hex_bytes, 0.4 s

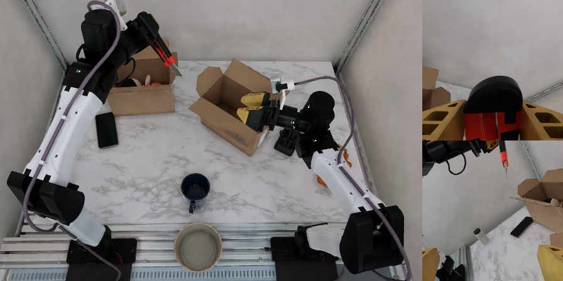R 100 632 459, -96 -3 27, 22 51 83, 80. L -152 524 628, 34 21 92, 76 -63 -14, 39. Camera 973, 2 87 49, 100 -3 0

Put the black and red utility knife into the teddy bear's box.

71074A8F29677C89F923B6D89B26AF5F8695820FFF
